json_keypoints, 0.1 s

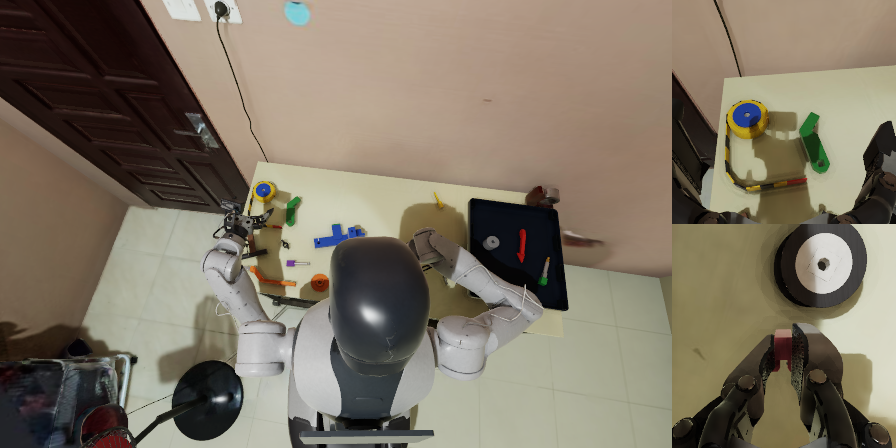R 264 -116 70, -13 48 -87, 98 21 -3, 12. L 457 339 256, 93 -27 -24, -28 -96 1, 121. Camera 26 56 1227, 34 1 -94, -1 -100 -1
{"right": {"points": [279.6, -173.1, 173.8, 248.5, -119.1, 70.0, 279.5, -112.3, 69.1]}, "left": {"points": [344.9, 371.1, 284.6, 437.3, 271.0, 256.6, 476.2, 406.1, 254.9]}}

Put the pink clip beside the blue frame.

{"right": {"points": [292.1, -136.7, 175.7, 266.3, -80.4, 72.4, 285.7, -75.6, 72.1]}}
